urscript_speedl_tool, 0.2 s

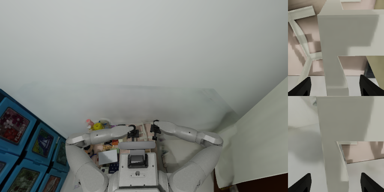R 89 1175 536, 3 99 17, -98 0 20, 59. L -130 1182 494, -2 99 16, -100 -1 -4, 59. Camera 1386, -2 76 65, 100 3 0

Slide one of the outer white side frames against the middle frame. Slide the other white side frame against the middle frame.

speedl(in_tool([-0.012, 0.005, -0.011, 0.00, 0.00, -0.01]), a=5) # right
rq_move(201) # right
speedl(in_tool([0.001, 0.001, 0.003, -0.02, 0.00, -0.02]), a=5) # left
rq_move(201) # left
